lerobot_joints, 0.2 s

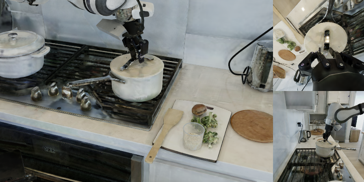R joints 16 16 1 -96 -3 124 4, 668 187 191, 20 3 -98, -21 98 -1, 41. Camera 198 -799 724, 36 77 -53, 90 -43 0
{"j1.pos": 15.6, "j2.pos": 15.5, "j3.pos": 0.7, "j4.pos": -96.1, "j5.pos": -3.0, "j6.pos": 124.2, "j7.pos": 4.2, "grip.pos": 47}

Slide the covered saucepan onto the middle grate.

{"j1.pos": 15.6, "j2.pos": 14.0, "j3.pos": 1.0, "j4.pos": -94.8, "j5.pos": -2.4, "j6.pos": 121.0, "j7.pos": 3.6, "grip.pos": 47}
